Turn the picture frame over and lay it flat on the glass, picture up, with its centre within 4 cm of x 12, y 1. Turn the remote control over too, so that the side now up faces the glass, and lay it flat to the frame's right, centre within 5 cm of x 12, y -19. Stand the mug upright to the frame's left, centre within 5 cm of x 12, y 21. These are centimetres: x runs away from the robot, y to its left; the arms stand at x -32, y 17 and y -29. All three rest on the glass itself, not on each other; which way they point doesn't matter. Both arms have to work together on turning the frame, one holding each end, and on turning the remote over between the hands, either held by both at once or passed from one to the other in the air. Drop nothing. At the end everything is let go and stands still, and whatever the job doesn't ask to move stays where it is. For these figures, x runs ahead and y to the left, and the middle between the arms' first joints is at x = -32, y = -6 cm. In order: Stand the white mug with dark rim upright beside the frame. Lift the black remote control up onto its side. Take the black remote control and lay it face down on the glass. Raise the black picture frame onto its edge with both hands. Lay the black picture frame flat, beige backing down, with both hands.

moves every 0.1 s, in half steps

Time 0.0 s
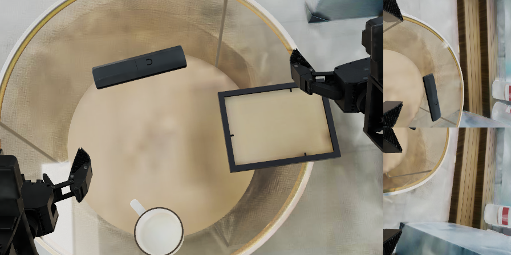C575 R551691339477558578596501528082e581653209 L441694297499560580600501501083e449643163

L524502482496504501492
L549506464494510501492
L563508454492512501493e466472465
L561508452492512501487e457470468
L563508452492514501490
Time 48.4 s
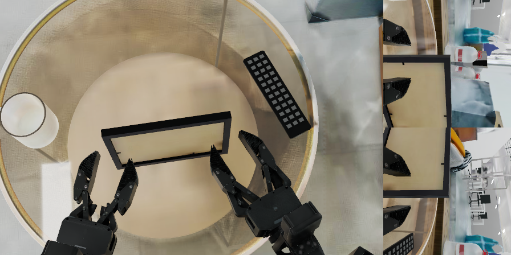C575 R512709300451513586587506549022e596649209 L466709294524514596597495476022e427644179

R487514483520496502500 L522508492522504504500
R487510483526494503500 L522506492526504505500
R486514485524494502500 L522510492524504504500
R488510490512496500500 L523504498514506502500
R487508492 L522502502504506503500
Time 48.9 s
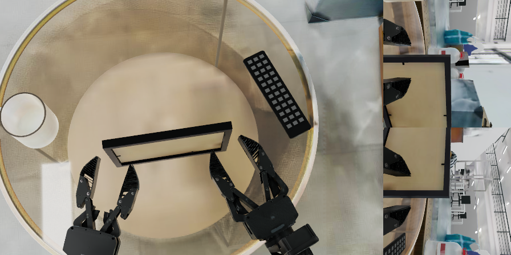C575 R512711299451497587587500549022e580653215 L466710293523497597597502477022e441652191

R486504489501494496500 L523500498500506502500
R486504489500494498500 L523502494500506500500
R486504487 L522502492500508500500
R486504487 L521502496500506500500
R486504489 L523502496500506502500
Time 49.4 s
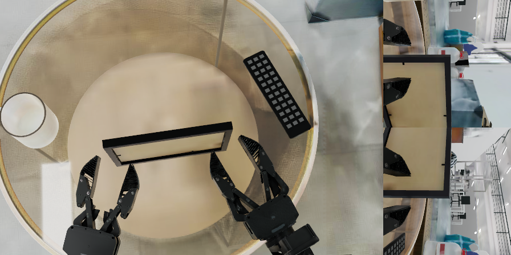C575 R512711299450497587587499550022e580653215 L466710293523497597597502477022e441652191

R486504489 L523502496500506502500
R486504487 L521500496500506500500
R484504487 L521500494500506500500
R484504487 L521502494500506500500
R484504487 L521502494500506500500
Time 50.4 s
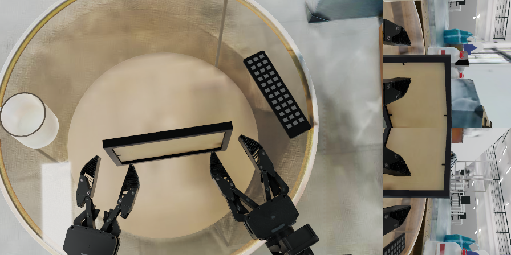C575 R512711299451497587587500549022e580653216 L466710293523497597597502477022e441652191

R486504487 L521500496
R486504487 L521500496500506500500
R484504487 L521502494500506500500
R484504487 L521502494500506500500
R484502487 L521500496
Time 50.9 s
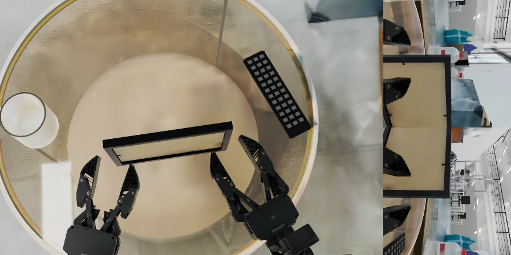C575 R512711299451497587587500549022e580653216 L466710293523497597597502477022e441652191

R484502487 L521500496500506502500
R486504487 L521502496500506502500
R486504487 L521502494500506500500
R484502487 L521500494500506500500
R484502487 L521500496
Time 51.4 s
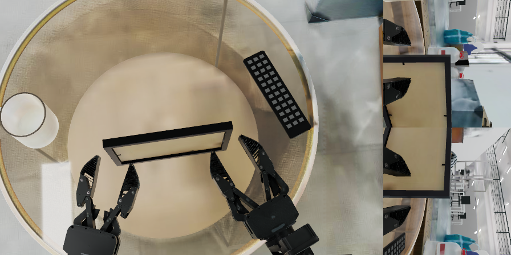C575 R512711299451497587587500549022e580653216 L466710293523497597597502477022e441652191

R486504487 L521500494500506500500
R486504487 L521500494500506500500
R495502495500498500500 L509500496500504500500
R504500501 L494500497500500500500
R502500500500500500531 L496500497500500500531
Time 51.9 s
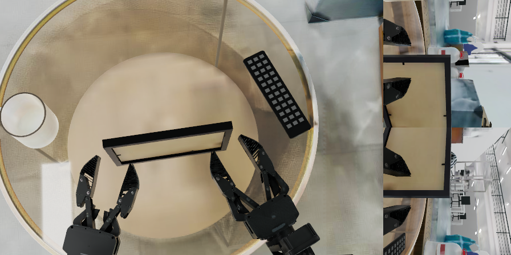C575 R512711299450497587587500550024e580653216 L466710293524497597597502477025e441652191

R502500500500500498531 L498500498500500500531
R500502498500500498524 L498500500500500500524
R504504499500500498510 L498500500500500502510
R504504499
R504502499 L496502497
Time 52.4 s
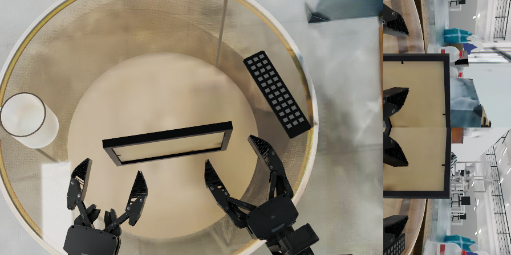C575 R512711299450497587587500550052e581653215 L466710293524497597597502476052e440652190

L494502499
L496502499
R502500500498494498500 L498500500497506504500
R502498502497490493500 L498498502495512505500
R502496502494484489500 L498494502492518509500
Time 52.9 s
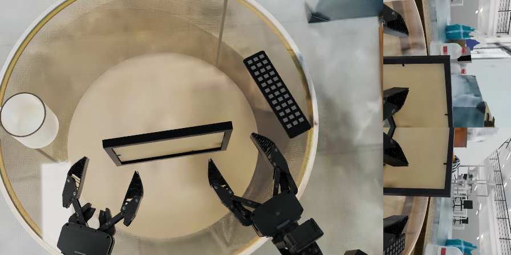C575 R513711300446501584584497554052e586652216 L465710293529500596596504471052e435650189

R496492499494478489500 L502494500490522510500
R496488501492474486500e584472519 L502492500490526512500
R494488501491472484500e583466527 L502492500488528512500
R491482503493468484500 L502490502487530514500
R491482503492470486500 L502490502487530514500
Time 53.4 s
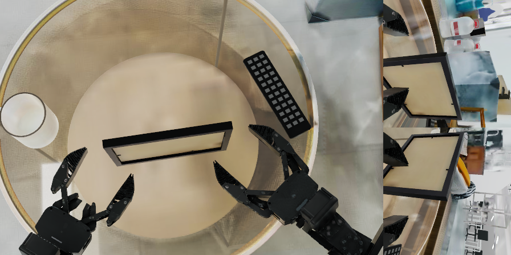C575 R513710300428516568567491573052e606644220 L465709293550515585585510449052e417641187

R495486505493470484500 L503490505487530514500
R493486503493470484500 L503490505487530514500
R495486505493470482500 L503490505487530514500
R500486512495472483500 L501490506489528514500
R498484512495472483500 L503488507489528514500
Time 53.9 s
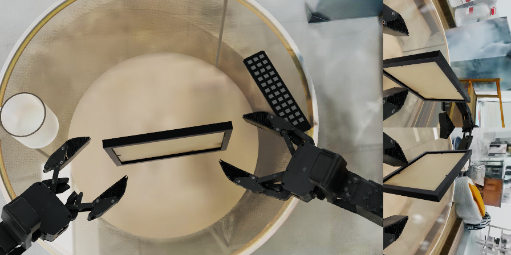C575 R513708301417533545544488589052e617636230 L466708294567532567567512427052e404632192

R493488505493470482500 L503488507487530514500
R493488505493470484500 L503488509487530514500
R493488507493472484500 L503488509489528514500
R495490507493472482500 L505488507489528514500
R493488505493472482500 L505490507487530514500
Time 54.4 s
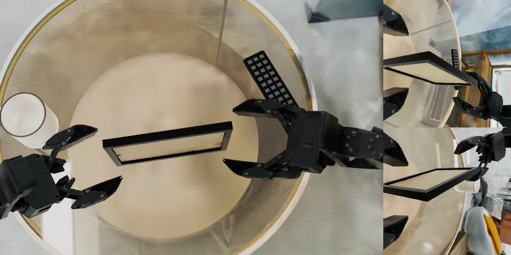C575 R511707301415549519517491598052e620630240 L466706294577548542544509411052e398626200

R493488505493472482500 L505488507487528514500
R493488503491472482500 L505488507489528514500
R493490503493472484490 L508490503489528514491
R491488503495474485490e477500537 L507490505489526514491
R495494503494478487488 L509490506492522511489
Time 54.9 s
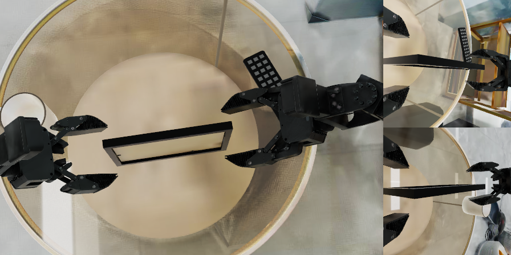C575 R510705301422562494491498600044e617628250 L467705294577561517520502402045e397624210

R493492505496482489493 L509490506494520509493
R499498506499492494500 L506496503497510506495
L503498505
hold
hold
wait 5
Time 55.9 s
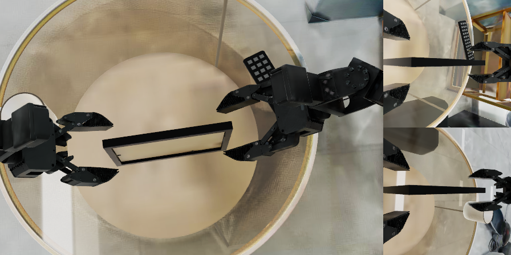C575 R510704302424564489485499599039e615628253 L468704294576564511514501401039e397624213

R500500500500500500467 L502500500500500500468
R500500500500500500467 L502500500500500500468
R498500500500500500476 L502498500500500498476
R500500500500500500493 L500498500500500500492
R500500500500500500494 L500500500500500500494
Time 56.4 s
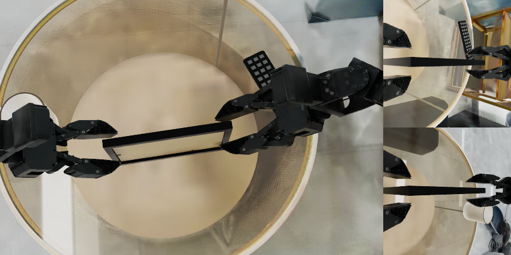C575 R510704301424564489485500599014e615628253 L468704295576564511514501401014e397625213

R500500500500500500494 L500500500500500500494
L500500500500500500494
R494488513512500502490 L496488511512500500490
R489476525524500504490 L490476523524502502490
R485474528530500505490 L487474526530502503490
R487480526530500503490 L487480526530500505490
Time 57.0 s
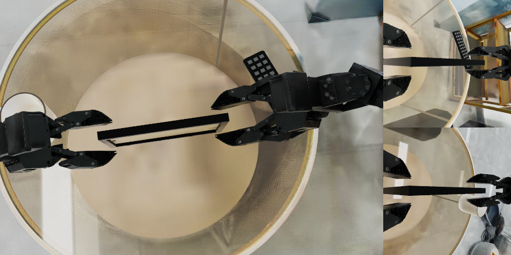C575 R508701305423564498486486598014e616627252 L466701299575563520514515402014e396623212

R488488522528500503490 L488490522528500505490
R488492522530500505490 L488494522528502503490
R486500520530498505490 L488502520528502503490
R489504518528498505490 L489506518528500505490
R489510516528500505490 L491512517528500505490
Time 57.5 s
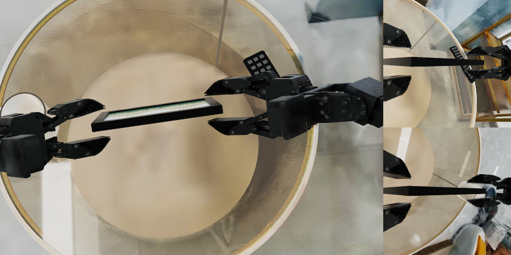C575 R505700312420558516487457589014e616628250 L463700305572558538512543411014e396623209

R489512514528500505490 L491514515530500505490
R490516510528500505490 L492520511528500505490
R490518508528500505490 L490522510528500503490
R493522507528500503490 L493526507528500503490
R493524505528500503490 L493528505528500505490
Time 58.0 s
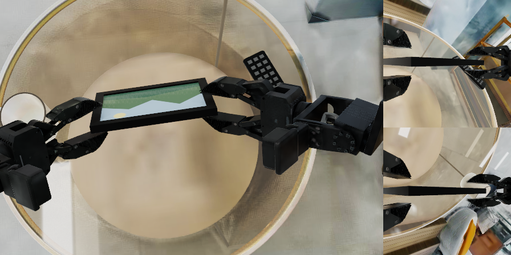C575 R503704315419549531489434574014e614632248 L461704309570548552510566426014e399628209

R494528501528500505490 L493530503528500505490
R494532499528500505490 L494532499528500505490
R497534493526500505490 L497536495528500505490
R497536491526500503490 L497538493528500505490
R500538490528500503490 L500540490528500505490
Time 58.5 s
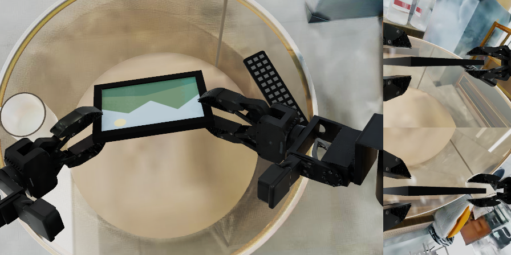C575 R502711315417535543492416554014e609637246 L460712308569535564507584446014e404633210

R500536488526500505490 L500538490526500505490
R502524490514500502490 L501526492514500502490
R498512498505498493514 L500512500504502509514
R497502504507496485509 L497504506501504516509
R495502505508494479516 L499504506502506523516
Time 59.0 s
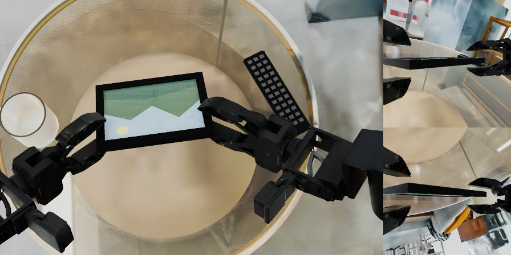C575 R502717314418536545486412544022e606639245 L461717308567536565498589454022e406635211

R492502509508492477511 L499504508502506525511
R490502508510492477513 L501506506502506525513
R493506507510494477509e498502500 L501510506503508527509
R496510501508494477505e496504497 L500514502503508527506
R496510501507496481500 L500512500502506523500e500502488
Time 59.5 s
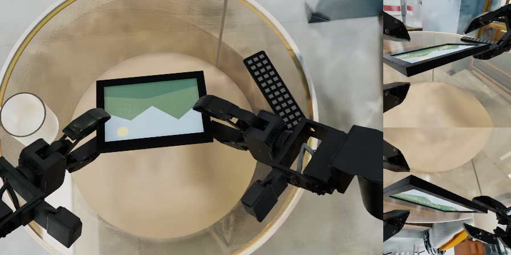C575 R501720315425549544464414536036e606638246 L461720309561550562475586456036e404633209

R495506503506496487500 L500510498501504516500e502504488
R494506499504496487500 L500508500501502514500
R496506501507496483500 L500510502501504516500
R494504501506496487500 L500508500501504514500
R494502499503496492500 L498506500502502511500
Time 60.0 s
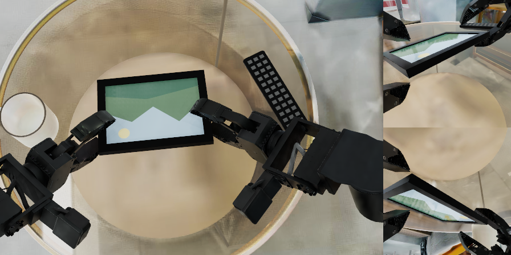C575 R501722314430557544452418531036e606638247 L461723309556557561462582458037e404633207

R496500501
R498498502
R498498502
R498496502
R498496502
R498496502
R497498504
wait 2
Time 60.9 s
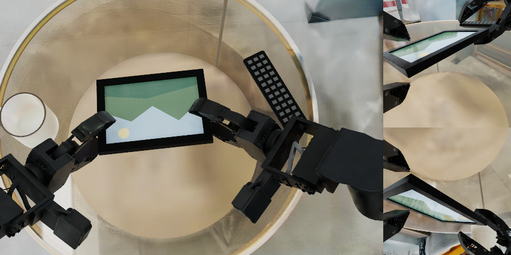C575 R501722315430557543451418530036e605638247 L461723309555557561461582458037e404633207

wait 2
R506500501 L494500499
R514500501 L486500499
R520500502 L482500499
R520500504 L480500500
R518498503 L480498500
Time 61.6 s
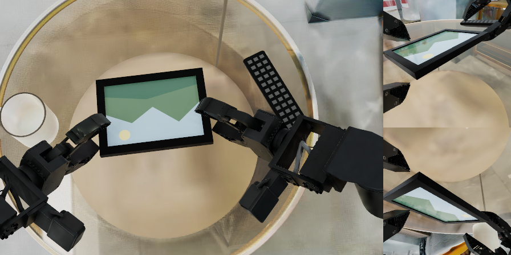C575 R504722315430557543451418530036e607637247 L459723308555557560461582458037e403632207

R518500503 L477498502
R521488496500500500505 L476486496500500500505
R526478489498500500505 L476476488500500500505
R527450472498502500517 L479448470500500500517
R524426460500502500515 L486426455500500500515
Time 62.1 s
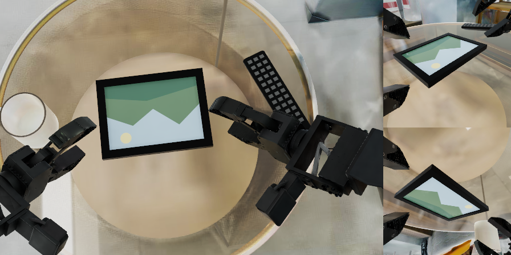C575 R510717313431558544451418530043e614633245 L454718304555558560461582458043e398627203

R519418440500500502517 L490420441500500500517
R520422434500500502511 L494426434500500500511
R521430429500500502507 L495436424500500500507
R522434425 L496440422
R513462451 L499468449
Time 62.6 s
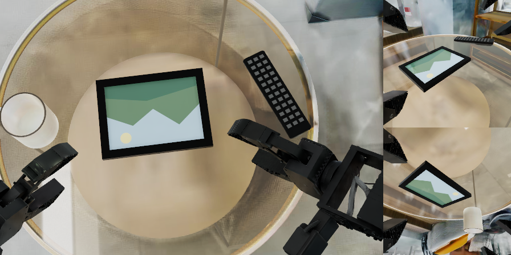C575 R516698296431557544452418530060e628621237 L452699287555557561461582458060e386604194

R501488482 L500492480
hold
L499498504
L499498504
L499498504
